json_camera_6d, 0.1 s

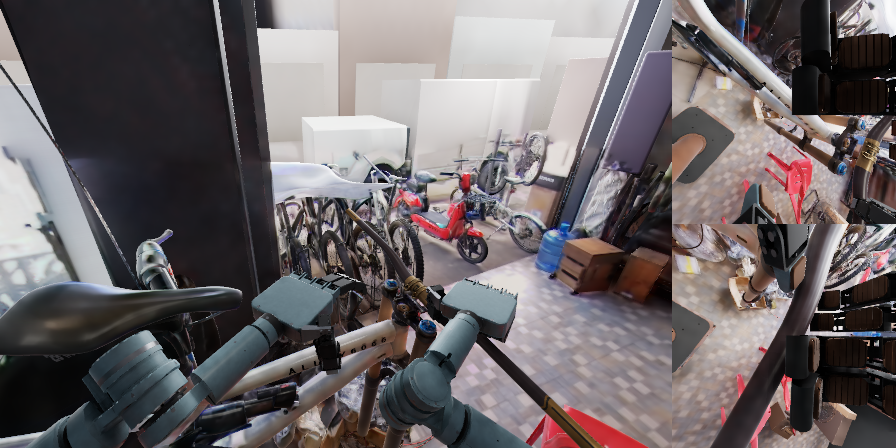R 273 215 628, 2 86 51, -91 22 -35, 26, tips -71 -75 106, -77 -117 114, -49 -115 106, -14 -80 58, 5 -92 53. L -6 205 535, 15 88 45, 20 -47 86, 142, tips -81 48 120, -116 207 90, -90 219 86, -12 82 60, 8 92 52. Base. Head -15 25. Camera 1697, -1 -90 -44
{"right": {"position": [0.273, 0.215, 0.628], "rotation": [0.412, 0.455, -0.790, -0.911, 0.224, -0.346], "gripper": 0.026, "thumb": [-0.071, -0.075, 0.106], "index": [-0.077, -0.117, 0.114], "middle": [-0.049, -0.115, 0.106], "ring": [-0.014, -0.080, 0.058], "little": [0.005, -0.092, 0.053]}, "left": {"position": [-0.006, 0.205, 0.535], "rotation": [-0.968, 0.039, 0.246, 0.200, -0.470, 0.860], "gripper": 0.142, "thumb": [-0.081, 0.048, 0.120], "index": [-0.116, 0.207, 0.090], "middle": [-0.090, 0.219, 0.086], "ring": [-0.012, 0.082, 0.060], "little": [0.008, 0.092, 0.052]}, "base": [0.000, 0.000, 0.000], "head": [-0.263, 0.439]}

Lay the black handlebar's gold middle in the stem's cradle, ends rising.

{"right": {"position": [0.273, 0.216, 0.629], "rotation": [0.412, 0.457, -0.788, -0.911, 0.224, -0.347], "gripper": 0.000, "thumb": [-0.071, -0.075, 0.106], "index": [-0.077, -0.117, 0.114], "middle": [-0.049, -0.115, 0.106], "ring": [-0.014, -0.080, 0.058], "little": [0.005, -0.092, 0.053]}, "left": {"position": [-0.006, 0.205, 0.535], "rotation": [-0.969, 0.037, 0.246, 0.200, -0.471, 0.859], "gripper": 0.145, "thumb": [-0.081, 0.048, 0.120], "index": [-0.116, 0.207, 0.091], "middle": [-0.090, 0.219, 0.086], "ring": [-0.012, 0.082, 0.060], "little": [0.008, 0.092, 0.053]}, "base": [0.000, 0.000, 0.000], "head": [-0.262, 0.440]}
